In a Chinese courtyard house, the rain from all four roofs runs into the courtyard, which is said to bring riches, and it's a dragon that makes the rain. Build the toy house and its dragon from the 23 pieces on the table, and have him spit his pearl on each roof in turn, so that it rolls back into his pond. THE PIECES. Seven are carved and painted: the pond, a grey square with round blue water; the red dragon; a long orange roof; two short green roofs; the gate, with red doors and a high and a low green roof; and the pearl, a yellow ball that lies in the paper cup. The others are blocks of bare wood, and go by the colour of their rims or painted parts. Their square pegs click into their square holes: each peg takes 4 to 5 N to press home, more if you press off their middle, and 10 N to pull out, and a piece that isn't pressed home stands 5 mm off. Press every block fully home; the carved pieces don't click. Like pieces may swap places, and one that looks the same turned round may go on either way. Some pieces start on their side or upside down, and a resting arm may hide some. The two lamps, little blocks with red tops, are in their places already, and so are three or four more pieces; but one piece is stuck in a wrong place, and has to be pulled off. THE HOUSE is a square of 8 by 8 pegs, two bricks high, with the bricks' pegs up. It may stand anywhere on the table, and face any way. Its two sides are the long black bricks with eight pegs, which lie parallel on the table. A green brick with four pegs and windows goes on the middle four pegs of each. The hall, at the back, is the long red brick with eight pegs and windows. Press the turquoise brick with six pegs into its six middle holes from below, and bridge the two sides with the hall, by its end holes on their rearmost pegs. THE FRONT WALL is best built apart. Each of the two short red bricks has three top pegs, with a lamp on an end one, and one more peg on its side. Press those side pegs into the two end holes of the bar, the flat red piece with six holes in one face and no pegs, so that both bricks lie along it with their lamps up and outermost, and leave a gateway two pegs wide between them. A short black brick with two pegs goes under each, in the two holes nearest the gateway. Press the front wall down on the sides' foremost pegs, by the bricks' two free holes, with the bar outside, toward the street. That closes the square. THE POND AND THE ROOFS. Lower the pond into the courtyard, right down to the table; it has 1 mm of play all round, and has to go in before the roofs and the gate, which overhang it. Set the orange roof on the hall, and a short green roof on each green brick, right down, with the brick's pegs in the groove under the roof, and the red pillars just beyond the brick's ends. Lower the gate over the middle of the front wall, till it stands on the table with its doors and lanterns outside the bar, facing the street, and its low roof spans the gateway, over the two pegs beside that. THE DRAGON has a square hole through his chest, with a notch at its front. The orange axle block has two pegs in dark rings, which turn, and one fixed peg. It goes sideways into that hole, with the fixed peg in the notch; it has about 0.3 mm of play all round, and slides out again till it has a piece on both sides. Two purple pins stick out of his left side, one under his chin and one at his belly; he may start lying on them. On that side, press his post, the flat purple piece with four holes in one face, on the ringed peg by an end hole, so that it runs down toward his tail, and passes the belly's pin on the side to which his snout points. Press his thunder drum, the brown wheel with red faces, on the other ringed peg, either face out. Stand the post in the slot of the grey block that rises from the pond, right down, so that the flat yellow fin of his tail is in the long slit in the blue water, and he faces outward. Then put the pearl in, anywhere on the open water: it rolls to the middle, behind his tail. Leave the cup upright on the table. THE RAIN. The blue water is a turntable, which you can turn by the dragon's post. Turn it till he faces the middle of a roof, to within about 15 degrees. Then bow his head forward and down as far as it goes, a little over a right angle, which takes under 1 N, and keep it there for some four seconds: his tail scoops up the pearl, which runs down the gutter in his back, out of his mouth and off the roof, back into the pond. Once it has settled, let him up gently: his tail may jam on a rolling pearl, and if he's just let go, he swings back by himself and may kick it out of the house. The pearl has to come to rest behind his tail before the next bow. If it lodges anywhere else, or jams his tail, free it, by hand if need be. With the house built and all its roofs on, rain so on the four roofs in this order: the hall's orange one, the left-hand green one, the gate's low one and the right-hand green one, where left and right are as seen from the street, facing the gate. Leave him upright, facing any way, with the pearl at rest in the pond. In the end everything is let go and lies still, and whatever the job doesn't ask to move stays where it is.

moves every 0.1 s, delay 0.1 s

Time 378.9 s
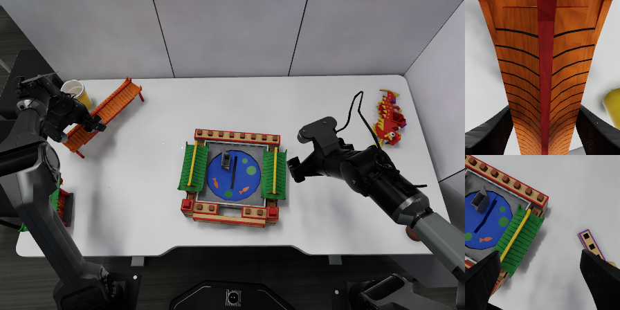C565 R541663325478585547591500541085 L393699372515597520421500561066

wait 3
L500493500
L501486500
L516477505502506500490
L530468511504511501490
L553463516508519503490
L569461519511525504490
L578465517512528504490
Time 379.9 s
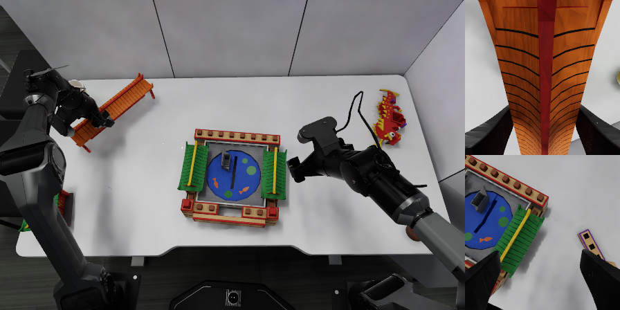C565 R541663325478585547591500541085 L407692375518596521432496573066

L581471514512529503490
L580475513513529503490
L580476513514528503490
R495495506501496499500 L580477514516528502490
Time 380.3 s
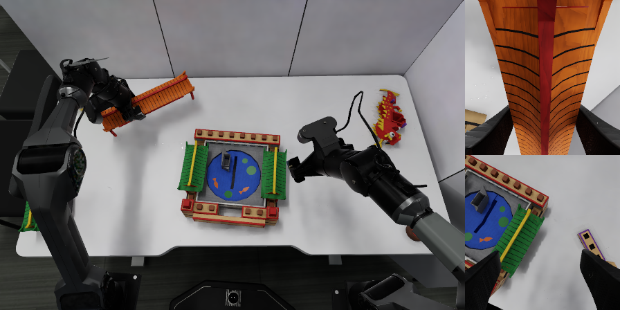C565 R541663325478585547591500541085 L435687378523594524460487591066

R490490512502493498500 L581478515516528501490
R475486532506481495500 L581478516517528501490
R463488548508471491500 L582479517517527500490
R454495561512463488500 L581484515517526500490
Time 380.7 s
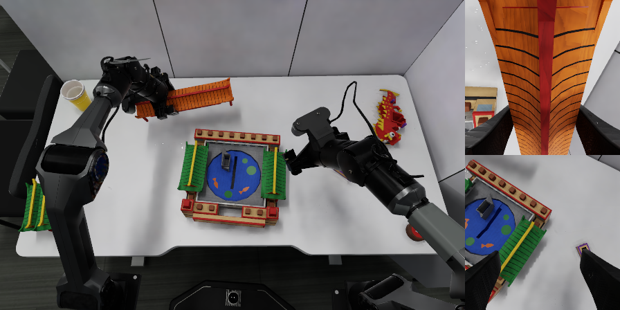C565 R535659334473583549583494556085 L462684380531591529491473596066

R450501567515460487500 L580487512516526500490
R450511569517460486500 L570489508515522499490
R450516570519461487500 L561490505513519499490
R458520561518468489500 L541491505510512499490
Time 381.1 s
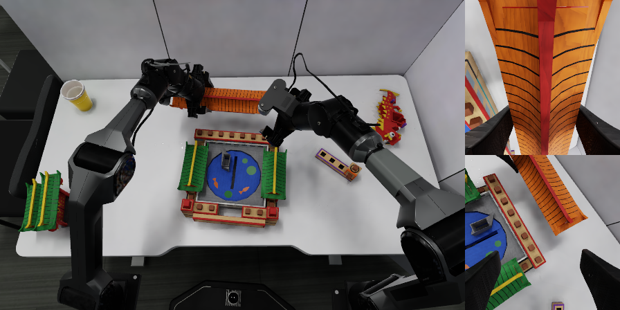C565 R519662356463580547548472584085 L486684381539587530516461591066

R465522553517473491500 L526492506508508499490
R476519537512483494500 L512491507506503498490
R484514525508489496500 L505489507506501498490
R491507513504495499500 L502487508505500498490
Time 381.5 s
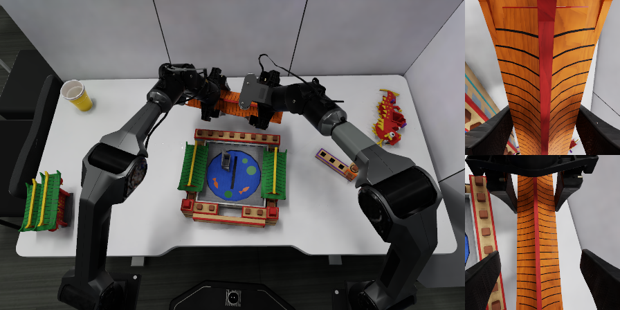C565 R510669370458577548522457588085 L493686380542586530522458588066

R495502507 L500487507504500499490
R497500504 L499487506504500499490
R498499504 L500487506504500499490
R499500504 L500487506504500499490
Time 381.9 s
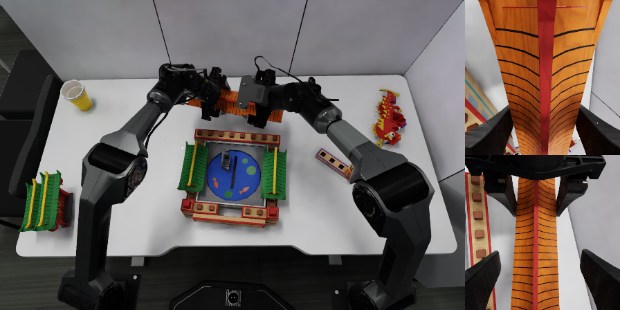C565 R509670371457576549520456587085 L493686380542586530522458588066

R499500503 L500487506504500499490
R499500503 L500487506503500499490
R499501503 L500487506503500499490
R499501503 L499488505503500499490
